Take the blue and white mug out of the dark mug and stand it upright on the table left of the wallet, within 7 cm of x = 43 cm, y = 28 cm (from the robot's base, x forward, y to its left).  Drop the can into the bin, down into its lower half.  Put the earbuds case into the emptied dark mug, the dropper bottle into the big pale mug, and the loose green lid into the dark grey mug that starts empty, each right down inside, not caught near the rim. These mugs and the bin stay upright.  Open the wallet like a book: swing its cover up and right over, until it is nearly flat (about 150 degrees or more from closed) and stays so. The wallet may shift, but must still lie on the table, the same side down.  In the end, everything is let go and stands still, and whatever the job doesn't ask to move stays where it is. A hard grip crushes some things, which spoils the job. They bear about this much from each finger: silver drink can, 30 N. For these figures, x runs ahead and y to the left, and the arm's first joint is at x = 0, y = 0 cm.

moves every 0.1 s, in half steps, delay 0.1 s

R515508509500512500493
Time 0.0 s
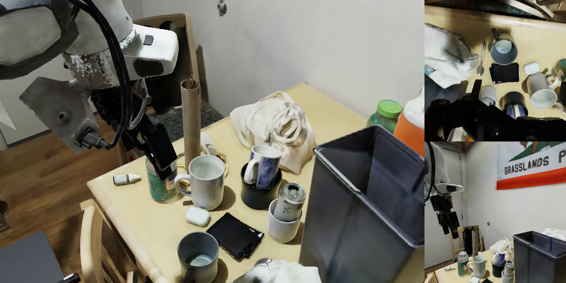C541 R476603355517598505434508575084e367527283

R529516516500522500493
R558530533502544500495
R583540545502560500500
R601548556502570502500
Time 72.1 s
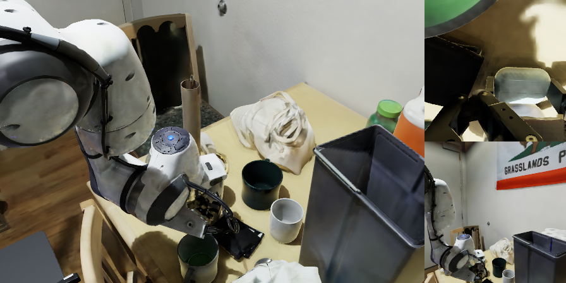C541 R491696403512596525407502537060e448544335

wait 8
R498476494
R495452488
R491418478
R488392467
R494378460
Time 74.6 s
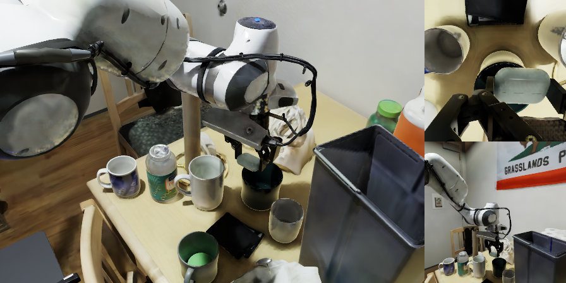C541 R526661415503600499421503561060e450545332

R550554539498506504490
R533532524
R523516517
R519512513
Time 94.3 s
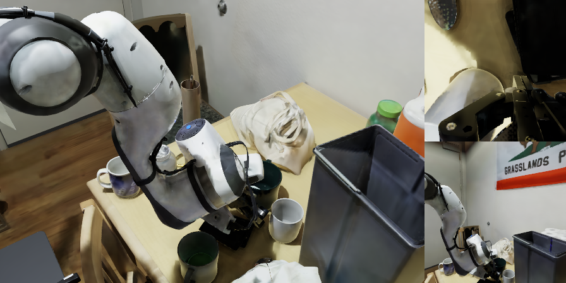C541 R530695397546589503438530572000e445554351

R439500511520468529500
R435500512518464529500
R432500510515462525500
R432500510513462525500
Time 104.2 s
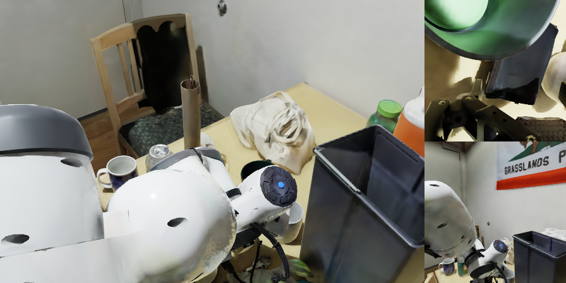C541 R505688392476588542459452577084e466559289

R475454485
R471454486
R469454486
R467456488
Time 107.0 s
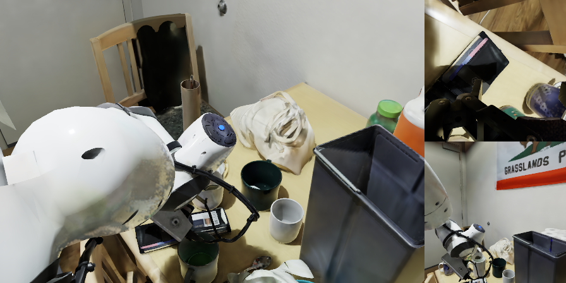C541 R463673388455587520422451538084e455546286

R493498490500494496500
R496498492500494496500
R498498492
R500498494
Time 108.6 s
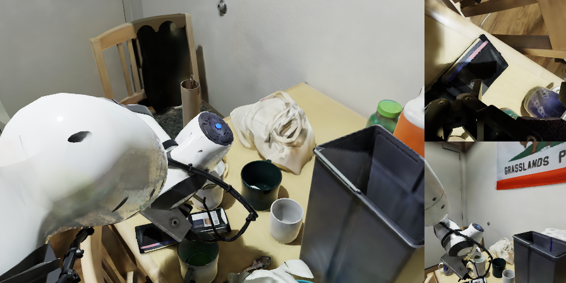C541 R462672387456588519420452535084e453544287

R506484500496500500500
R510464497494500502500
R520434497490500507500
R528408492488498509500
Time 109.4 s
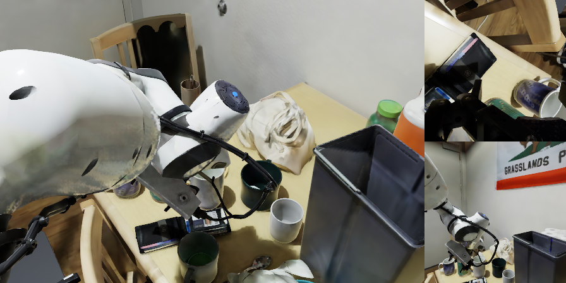C541 R466655387451586514422450538084e448539287

R522440491490502509500e488488509
R516462491492502506500e492492506
R511478489494502504500
R507486490
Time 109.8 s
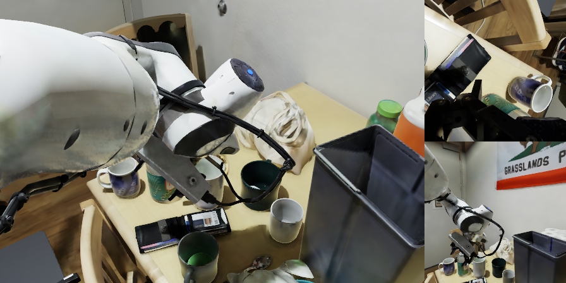C541 R468649387449585512424449540084e446537288

R508488492
R508488492
R508488494
R508492496
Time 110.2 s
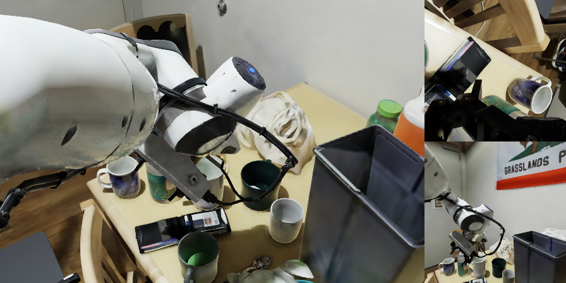C541 R468648386449585510424449540084e446537288

R504496498
hold
hold
hold
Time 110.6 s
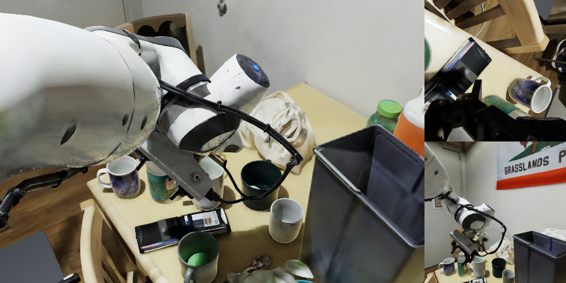C541 R469647386448585510424449540084e446537288

hold
hold
hold
hold
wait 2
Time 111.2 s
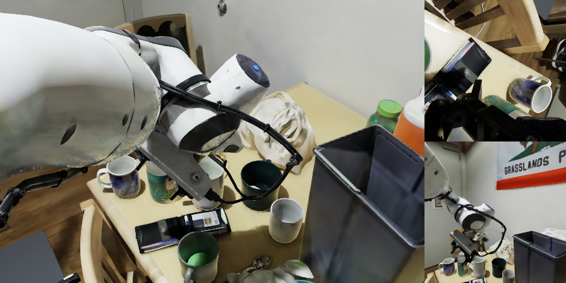C541 R469647386448585510424449541084e446537288

hold
hold
hold
hold
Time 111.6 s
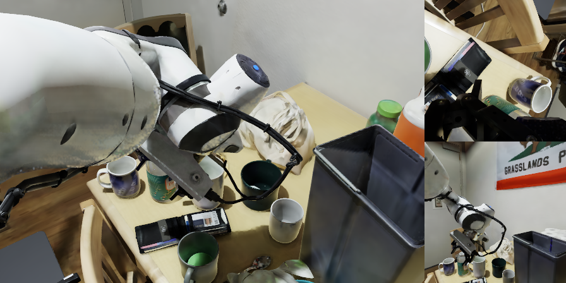C541 R469647386448585510424449541084e446537288

done
